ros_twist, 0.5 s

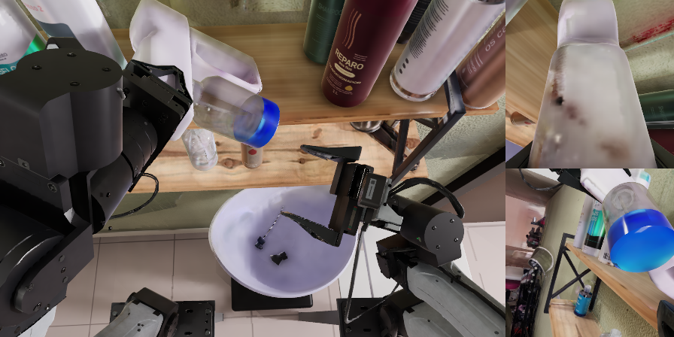R 186 -23 301, 22 93 30, 91 -31 28, 97. L 246 149 440, 85 -17 -51, 33 -58 74, 55. Camera 12 50 783, 38 -1 -93, -2 -100 0

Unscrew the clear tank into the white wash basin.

right_twist: {linear: {x: -0.008, y: -0.016, z: 0.047}, angular: {x: 0.13, y: 0.03, z: -0.02}}
right_gripper: {position: 0.098}
left_twist: {linear: {x: -0.003, y: 0.000, z: -0.001}, angular: {x: -0.04, y: 0.02, z: 0.02}}
left_gripper: {position: 0.015}
